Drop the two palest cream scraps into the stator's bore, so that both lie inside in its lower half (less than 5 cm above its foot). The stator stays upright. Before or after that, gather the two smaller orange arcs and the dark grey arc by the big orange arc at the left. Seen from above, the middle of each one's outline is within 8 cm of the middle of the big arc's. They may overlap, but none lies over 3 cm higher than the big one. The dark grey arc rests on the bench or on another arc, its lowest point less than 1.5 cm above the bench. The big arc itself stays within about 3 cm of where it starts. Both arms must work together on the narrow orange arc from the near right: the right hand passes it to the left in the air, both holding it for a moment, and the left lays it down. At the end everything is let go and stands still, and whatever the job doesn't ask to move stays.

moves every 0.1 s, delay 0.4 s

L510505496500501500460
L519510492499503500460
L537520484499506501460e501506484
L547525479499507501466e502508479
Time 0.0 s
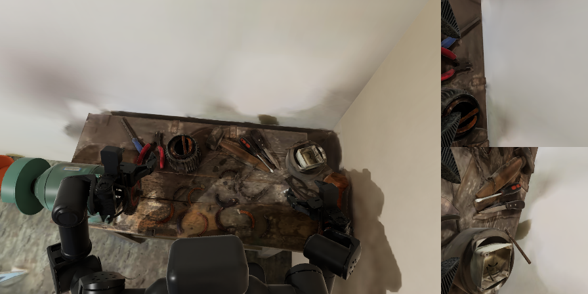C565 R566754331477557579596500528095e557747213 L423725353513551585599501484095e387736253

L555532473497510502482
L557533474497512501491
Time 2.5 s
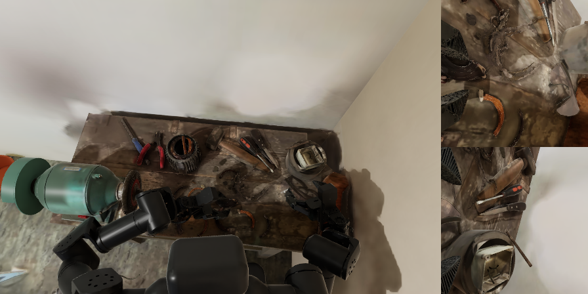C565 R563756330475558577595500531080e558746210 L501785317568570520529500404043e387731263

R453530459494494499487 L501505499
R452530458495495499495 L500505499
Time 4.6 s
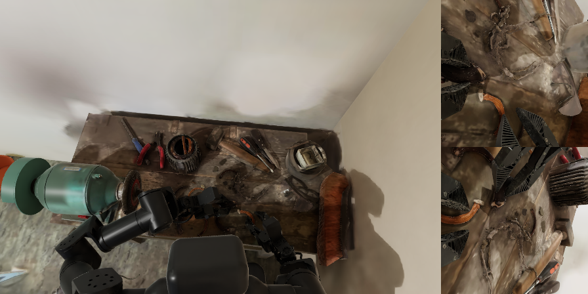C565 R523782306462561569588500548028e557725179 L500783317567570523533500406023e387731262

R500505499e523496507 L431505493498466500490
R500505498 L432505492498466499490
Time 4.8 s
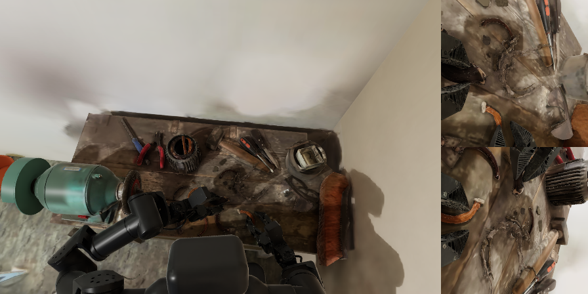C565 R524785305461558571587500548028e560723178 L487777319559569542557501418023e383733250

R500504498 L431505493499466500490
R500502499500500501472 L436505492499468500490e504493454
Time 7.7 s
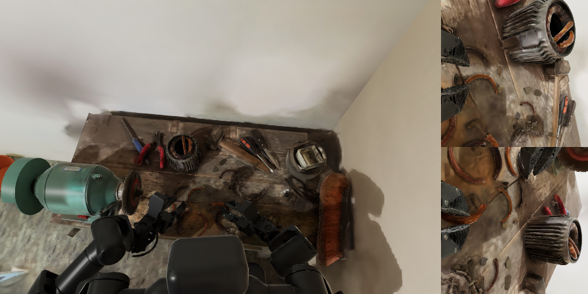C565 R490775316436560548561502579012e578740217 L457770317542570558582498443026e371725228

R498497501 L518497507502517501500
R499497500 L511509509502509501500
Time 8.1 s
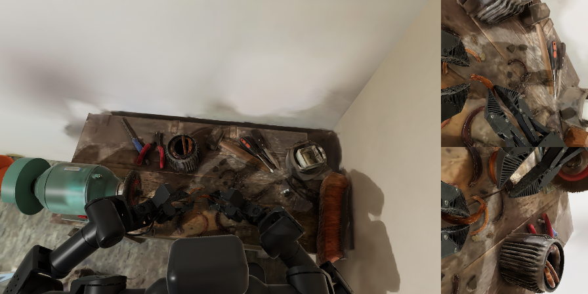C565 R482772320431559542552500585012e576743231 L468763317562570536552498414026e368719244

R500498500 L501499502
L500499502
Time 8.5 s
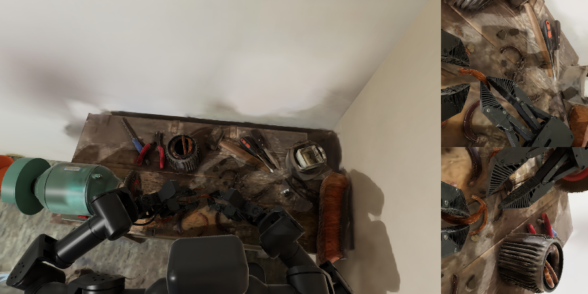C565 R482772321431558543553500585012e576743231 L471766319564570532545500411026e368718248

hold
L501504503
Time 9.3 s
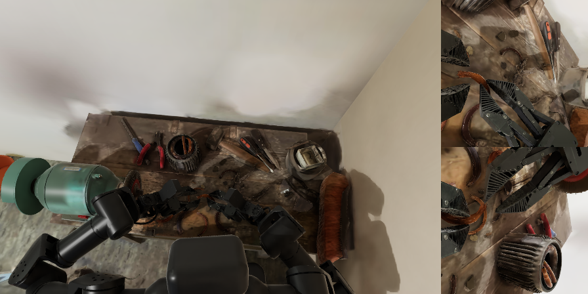C565 R482771321431558543552500585012e577743231 L472769321563570533545501411026e370720248

L502504500
L502501500500501500474
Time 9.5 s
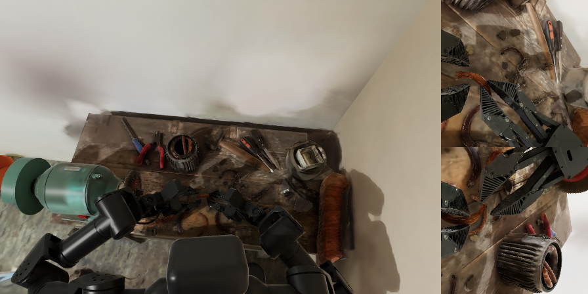C565 R482771320431558543552500585012e577743231 L472771321564570533545500411026e370721248

L501500499500501500474
L500500500500500500482
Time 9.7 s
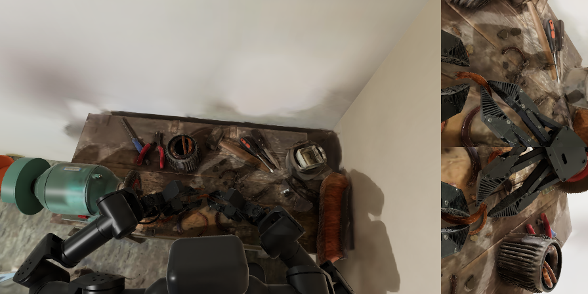C565 R482771320431558543552500585012e577743231 L473772321564570533545500411026e371721248

L500500500500500500492
L500500500500500500492
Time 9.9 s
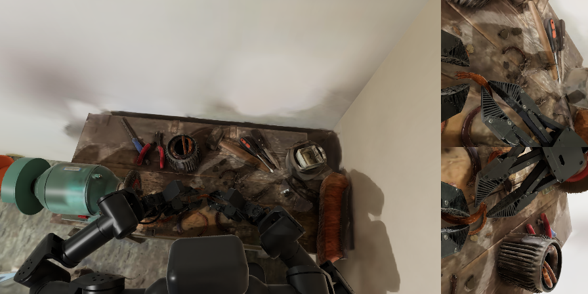C565 R482771320431558543552500585012e577743231 L473773321564570532545500411019e371721248

L500500500500500500492
hold
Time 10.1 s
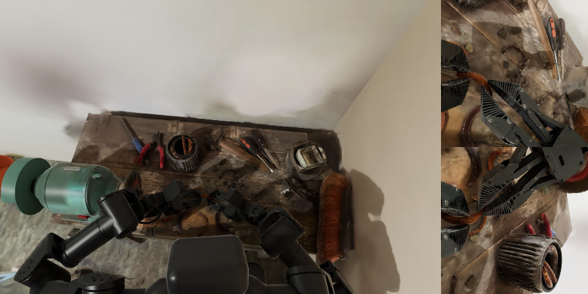C565 R482771320431558543552500585012e577743231 L473773321564570532545500411008e371721249

hold
R499500500500500500514
R499500500500500500513
R500499500500500500511
R500499500500500500505
R505489500
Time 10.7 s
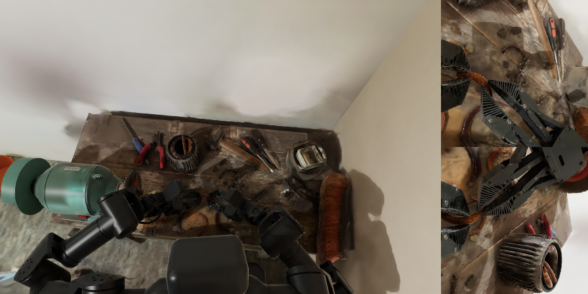C565 R482771320431558543552500585012e577743231 L473773321564570532545500411008e371721249

R510479500
R528475505501505500505
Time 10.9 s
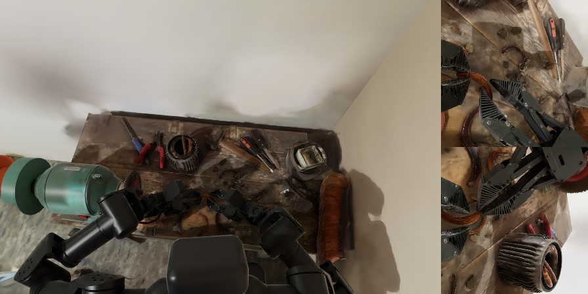C565 R482771320431558543552499585021e577743231 L473773321564570532545500411008e371721249

R545478509501509500505
R552505492500514500500
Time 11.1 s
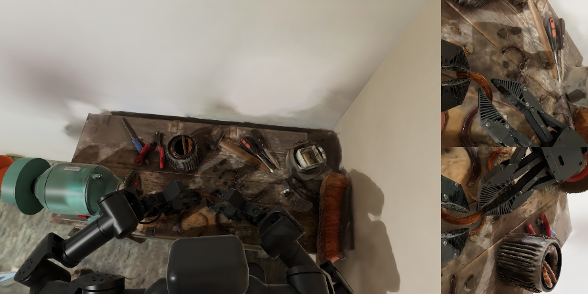C565 R482770320431559542552500585023e577743231 L473773321564570532545500411008e371721249

R550529476499518500500
R546547460495517500500
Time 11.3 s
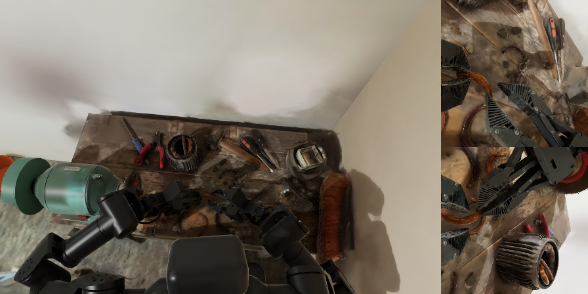C565 R485766320431558543553500585024e578742231 L473773321564570532545500411008e371721249

R544545460496516500500
R528541473496511499500
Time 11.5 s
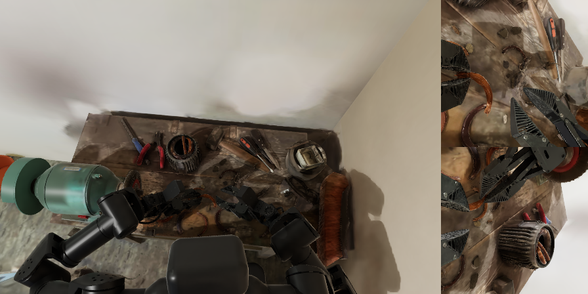C565 R497761322436556553562497578027e579740220 L473773321564570532545500411008e371721249

R512537485496506499500
R502518497
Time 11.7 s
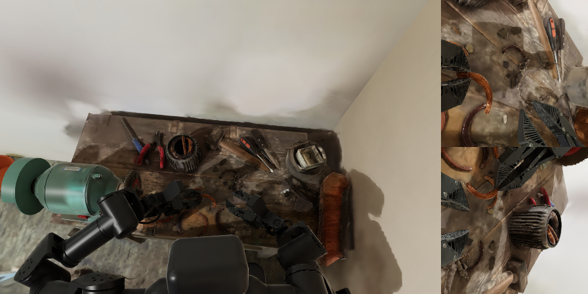C565 R505769316442555560571498571028e580734204 L473773321564570532545500411008e371721249

R501507498
hold
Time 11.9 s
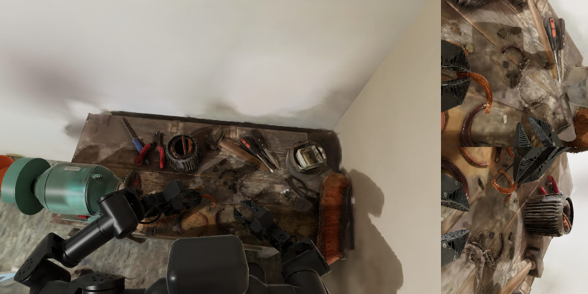C565 R512777310448557563577499564028e578729194 L473773321564570532545500411008e371721249

hold
R498505501 L493501496500494500492
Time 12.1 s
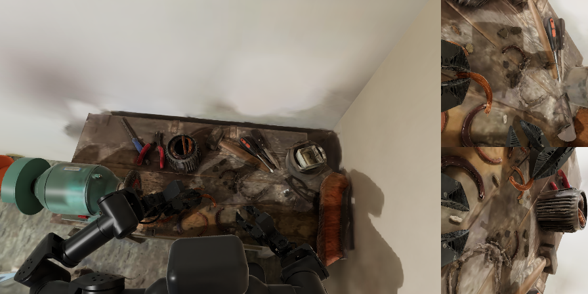C565 R512781309449558564578500563028e577727191 L473773321564570532545500411008e371721249

R497510503 L486502493500489500492
R496512504 L475506485499482500492
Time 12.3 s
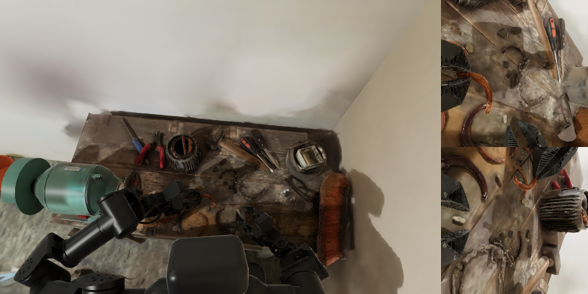C565 R512781309449558564578500563028e577727191 L473773321564570532545500411008e371721248

R496511505 L466507481499476500492
R498508503 L462509476498472499492
R499505502 L460510474498471499492
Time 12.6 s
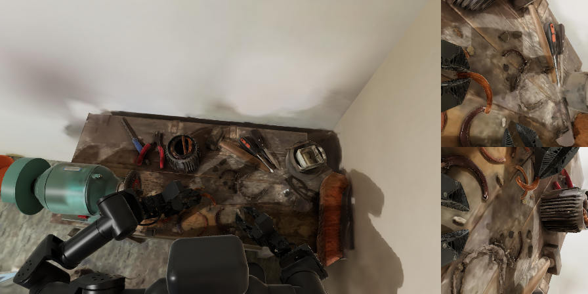C565 R512783309449558564578500563028e577728192 L472772321562570536550501413008e370721246

R500503501 L460511472498471500492
R500503501 L460511471497471500492
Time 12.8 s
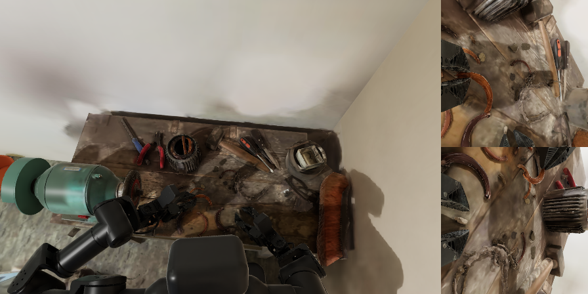C565 R511785310449558564578500563028e577729192 L466773320556569546562501422008e368721239

R500501501500500500472 L465511472497473499492
R500501501500500500472 L468511475498475499492
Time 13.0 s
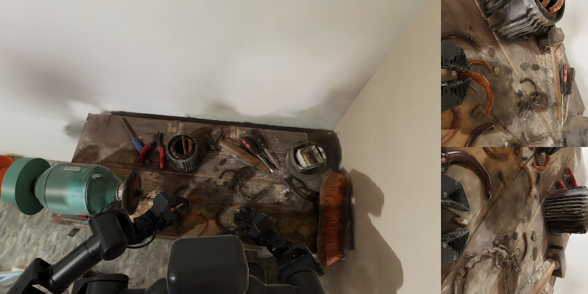C565 R511787310449558564578500563028e576729193 L455774316542568559581501441008e366718226

R501501501500500500479 L480517483498484499492e510499473
R501501500499500499495 L491524489498492499492e507501487
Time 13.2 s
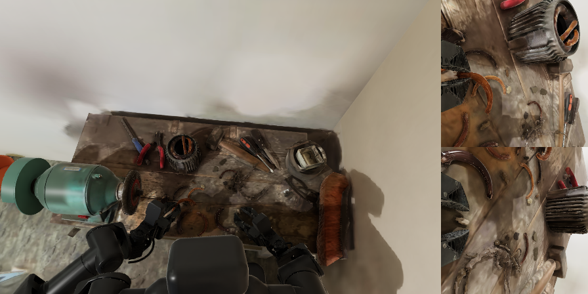C565 R511787310449558564578500563028e576729193 L446775312528569567592501460008e367716216

R501498500499501499495 L497521495
R501494500500500500495 L501516496
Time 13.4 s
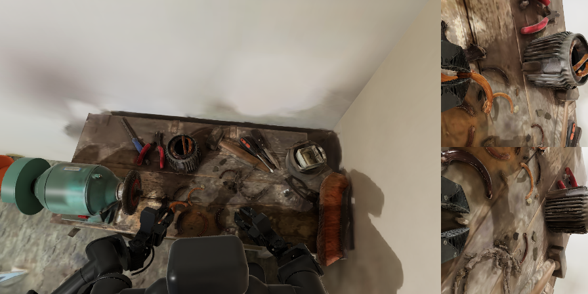C565 R511787310449557564578500563006e576729193 L439777308516569571597501477008e369716207

R500488500 L501507499500500500514
R500485500 L500502500500500500511
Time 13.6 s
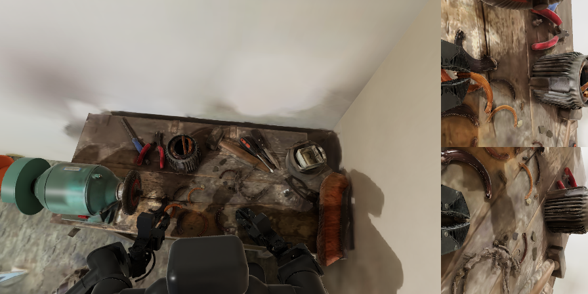C565 R511787311449558564578500563006e576730193 L437780307512569571598500483008e370716204

R500490500 L501500500500500500509
R500496500
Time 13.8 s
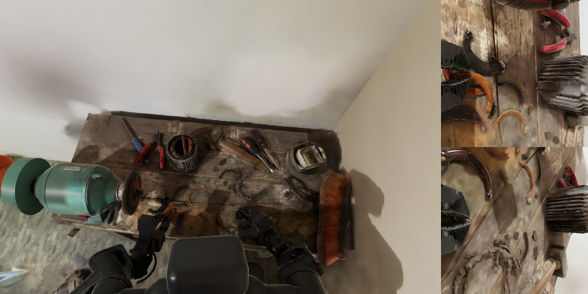C565 R511787310449558564578500562006e576730193 L437784306511570570599500484008e371716203

hold
hold
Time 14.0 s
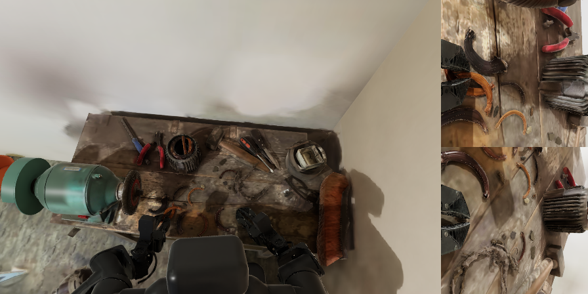C565 R511783311449558564578500562006e576729193 L437785306511570570599500484015e371717203

hold
R493491505 L502487502500500500506
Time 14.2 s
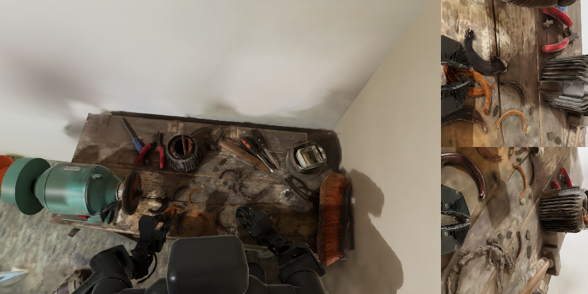C565 R511782311449558564578500562006e576729193 L437785306511570571599500484017e371717203

R486482512 L504474504500501500506
R470470528502495501495 L521472524502506500505
R459466539502491501495 L536479539502510500500
R452460548503489501495 L547489551502513499500
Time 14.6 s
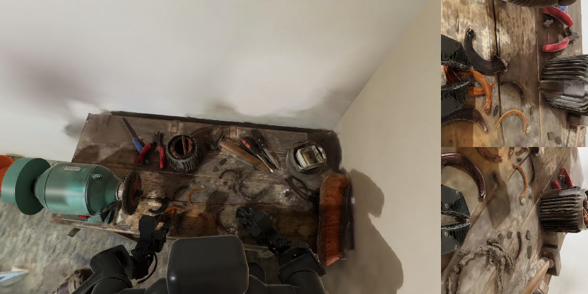C565 R511783310450559563578500563006e576730194 L437784305511571570599500484019e371717203

R449458551504488501495 L549498554503515499500
R448458552504488501495 L535508541502511500500
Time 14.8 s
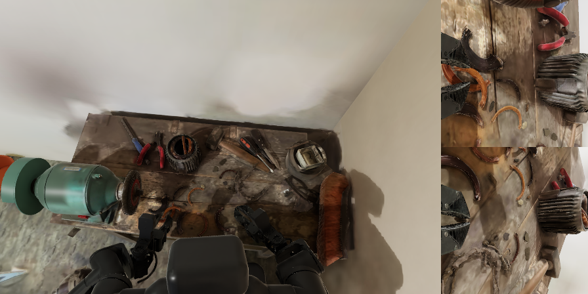C565 R506779314448560561577501564006e575735202 L440779307513571569598500481022e372721208

R449459552504488501495 L519514527502506500500
R448459551504488501495 L508511511
